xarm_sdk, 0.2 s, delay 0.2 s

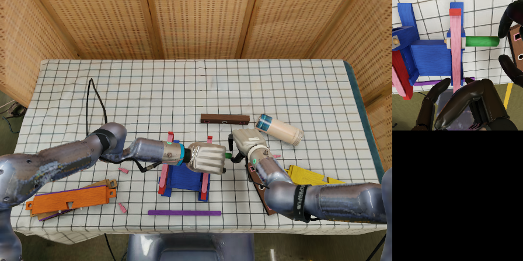R 411 -139 136, -24 58 -78, 97 7 -24, 27, tips -22 99 109, -40 123 135, -40 85 90, -52 87 72, -66 87 59. L 366 -60 157, -18 3 -98, -12 -99 -1, 26, tips 15 96 109, 39 119 136, 33 85 81, 45 87 64, 61 89 53. Camera 204 -32 850, 37 1 -93, 1 -100 -1
right.set_servo_cartesian([410.7, -138.9, 136.2, -162.7, -35.4, 83.9])
right.set_gripper_position(218)
right.move_thumb(-21.5, 99.4, 108.5)
right.move_index(-40.3, 123.3, 134.9)
right.move_middle(-40.3, 85.2, 89.6)
right.move_ring(-51.6, 86.5, 72.3)
right.move_little(-66.0, 87.0, 59.2)
left.set_servo_cartesian([366.4, -59.6, 157.4, -179.4, 10.4, -6.9])
left.set_gripper_position(212)
left.move_thumb(15.4, 96.2, 109.4)
left.move_index(39.3, 119.2, 135.8)
left.move_middle(33.1, 85.0, 81.5)
left.move_ring(44.6, 86.8, 64.0)
left.move_little(60.6, 88.6, 53.3)

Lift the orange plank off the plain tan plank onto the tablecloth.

right.set_servo_cartesian([399.0, -180.9, 154.5, -165.6, -35.0, 86.8])
right.set_gripper_position(277)
right.move_thumb(-21.4, 99.5, 108.2)
right.move_index(-40.3, 122.9, 134.8)
left.set_servo_cartesian([359.5, -18.5, 166.6, -180.5, 11.4, 1.7])
left.set_gripper_position(639)
left.move_thumb(20.5, 85.5, 124.1)
left.move_index(38.3, 143.1, 139.1)
